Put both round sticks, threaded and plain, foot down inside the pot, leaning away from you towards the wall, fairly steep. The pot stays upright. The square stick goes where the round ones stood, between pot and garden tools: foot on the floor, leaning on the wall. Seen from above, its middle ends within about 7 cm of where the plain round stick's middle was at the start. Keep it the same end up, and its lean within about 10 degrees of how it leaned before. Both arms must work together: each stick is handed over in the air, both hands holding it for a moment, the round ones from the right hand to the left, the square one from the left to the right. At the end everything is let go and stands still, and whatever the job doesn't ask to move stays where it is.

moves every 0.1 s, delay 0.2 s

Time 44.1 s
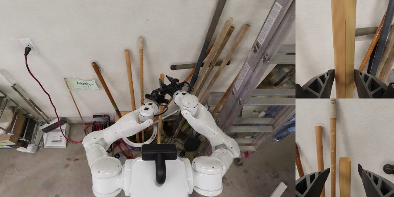C559 R524712417457524587590507543047e602735318 L524739415540530587592490461028e431736324

R495501512 L500498501
R497500505500500500460 L500498501
R499500501500500500460 L500498501
R500499500500500500467 L500498501
R501499500500501499482 L500498501
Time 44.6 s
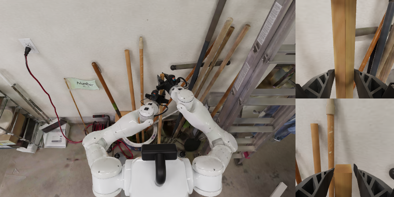C559 R520713422456524587590507543019e600733322 L524739415540530587592490461028e431736324

R501500500500500499482
R500500500500500500482
hold
hold
hold
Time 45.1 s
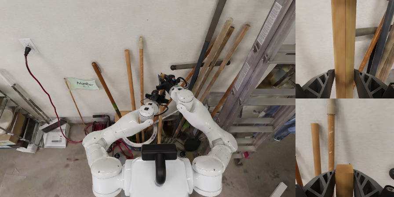C559 R521713422457524587590506543019e600733322 L524739415540530587592490461028e431736325

hold
L500499501500499500514
L500499500500499500514
L500499500500500500512
L501502499
L501502498
L500503498
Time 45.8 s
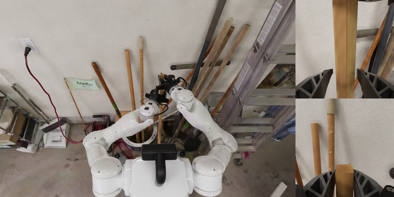C559 R520713422457525587590507543019e600733322 L524738415539529587592490462040e431736324

L501503498
L494500487499501500521
L487496475499501500521
R501505500 L475495468499500501512
R502512500500499499490 L468496465
R503525498499498499490e512499489 L460499471
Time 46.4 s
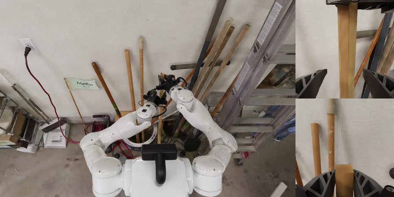C559 R521714422457524587590507543019e601733321 L518735408539529587592490462060e424735320

R505533498499498499490e513500485 L456503477
R505545498499497498490 L461505485
R505551498498497498490 L468507490
R505556497497497498490 L483506495
R504555497498497499490 L495505497
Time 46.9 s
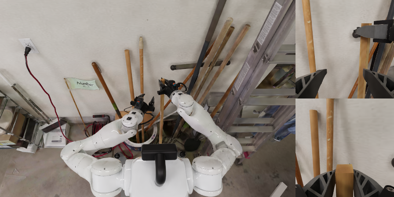C559 R522730422454525585588505547019e605734315 L499734398539529587592490462060e409730308

R503549498e499512486 L502504497
R501543498499498500490e496512489 L502504497
R499532498 L502504497
R500526499 L502504497
R499517499 L501504497
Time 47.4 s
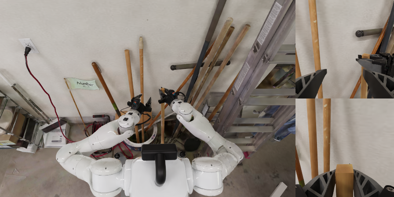C559 R524752421451526583587505550019e606738309 L498734398539529587592490462060e406727305

R499511499 L501504498
R499505499 L501503499
R498502499 L501502499
R498499499 L500502499
L500502500
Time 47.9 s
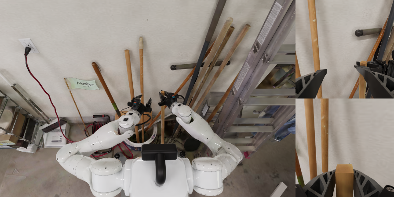C559 R524757421451527583587505550019e605739309 L498735398539530587592490462060e406728305

L500502500
L500502499
L500502499
L500502499
L500502499
L500502499
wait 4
R496504512498499500490
R492507523497499499490
R488510537497499499490
R485511544496498499490
R485514548495497499490
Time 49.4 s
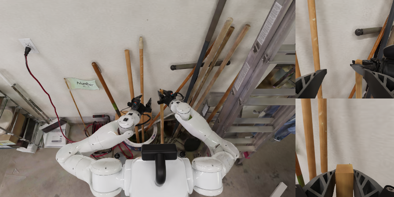C559 R520760429449530581585506552019e599739315 L498735398539530587592490462060e406728305

R485515548494497499490
R486517548494497499490
R486518546494497500490e450480538
R489515539495497500490e452478533
R492513532495498500490
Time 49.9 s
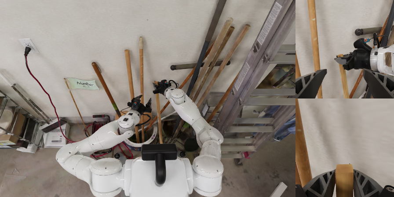C559 R512768452444538574582511556019e580733333 L498735398539530587592490462060e406728305

R495509522497499499490
R496506515498499499490
R498502508499499499514
R500500503500501499514
R501500501500500500512
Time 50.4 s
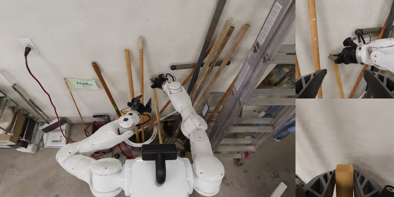C559 R509773462442542570580514558020e562723343 L498735398539530587592490462060e406728305

R501503499
hold
hold
R502502500
R509496491500501499528
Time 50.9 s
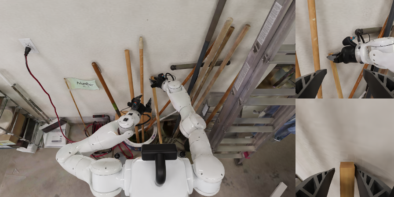C559 R509772462441541570580514559032e564723343 L498735398539530587592490462060e406728305

R516490482500501499528
R527484468500500500517
R532481460
R529482465
R522487473
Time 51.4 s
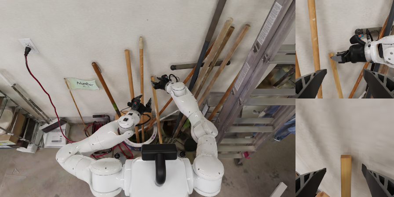C559 R518765451442542570580514558060e580730336 L498735398539530587592490462060e406728305

R511494486
R505499495e503505494
Re498505498
hold
hold
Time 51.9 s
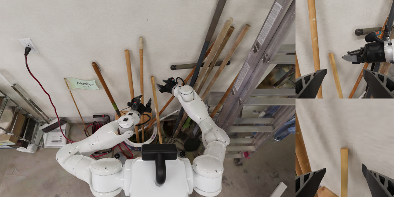C559 R524762444442542570580514558060e591733328 L498735398539530587592490462060e406728305

hold
hold
hold
hold
hold
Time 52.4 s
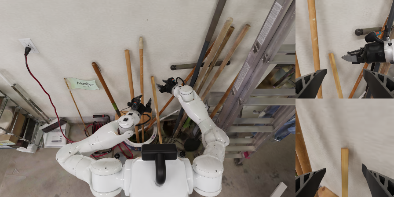C559 R524762444442542570580514558060e591734328 L498735397539530587592490462060e406728305

hold
hold
hold
hold
hold
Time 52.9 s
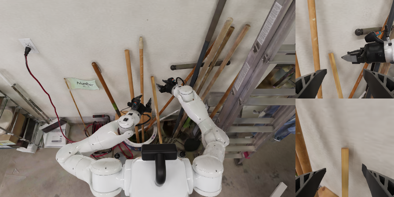C559 R524762444442542570580514558060e591734328 L498735397539530587592490462060e406728305

hold
hold
hold
hold
hold
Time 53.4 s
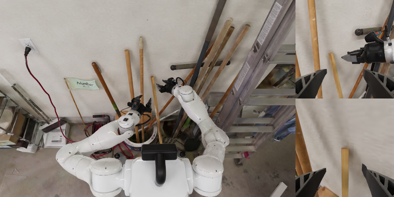C559 R524762444442542570580514558060e591734328 L498735397539530587592490462060e406728305

done
